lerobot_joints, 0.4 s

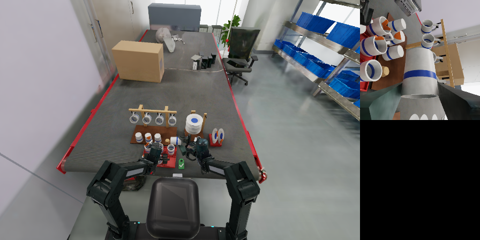R joints 23 107 56 39 -23 98, 449 18 198, 65 72 -25, 35 0 94, 51. L joints -23 99 44 7 -15 -16, 395 155 86, 68 -1 -74, -3 100 -3, 68. Camera -72 11 930, 69 1 -72, 6 -100 3
{"right_j1.pos": 22.7, "right_j2.pos": 107.4, "right_j3.pos": 55.8, "right_j4.pos": 38.7, "right_j5.pos": -22.9, "right_j6.pos": 97.9, "right_grip.pos": 58, "left_j1.pos": -23.2, "left_j2.pos": 98.6, "left_j3.pos": 43.8, "left_j4.pos": 7.2, "left_j5.pos": -14.6, "left_j6.pos": -16.0, "left_grip.pos": 78}

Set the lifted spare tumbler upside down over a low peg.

{"right_j1.pos": 22.7, "right_j2.pos": 107.4, "right_j3.pos": 55.8, "right_j4.pos": 38.7, "right_j5.pos": -22.9, "right_j6.pos": 97.9, "right_grip.pos": 39, "left_j1.pos": -20.0, "left_j2.pos": 90.5, "left_j3.pos": 50.6, "left_j4.pos": -6.6, "left_j5.pos": -2.4, "left_j6.pos": -25.7, "left_grip.pos": 80}
